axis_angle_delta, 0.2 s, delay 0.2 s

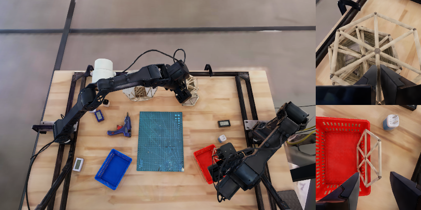R -142 -268 151, 35 -3 -93, 38 -91 17, 34. L 200 -97 175, 31 -53 -79, -87 -50 0, 4. Camera -305 15 1054, 42 0 -91, -1 -100 0

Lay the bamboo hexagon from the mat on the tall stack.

right rotation: 0.72 0.69 0.13 0.1; gripper: 3.5
left position: 0.4 -0.2 0.1; rotation: -0.72 0.28 0.63 0.2; gripper: 0.0
